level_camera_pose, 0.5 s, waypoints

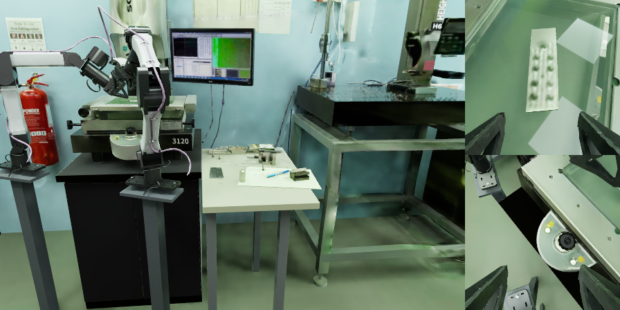R -421 155 1260, -52 78 36, 55 -2 83, 60. L -483 207 1452, 71 64 30, 39 0 -92, 60. Camera 515, 0 32 95, 100 -1 0
R395539565448578536555498583060 L379552613571564530539500408060

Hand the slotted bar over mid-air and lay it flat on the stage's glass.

R395539565449578536555498583060 L371545609571564530539499408060
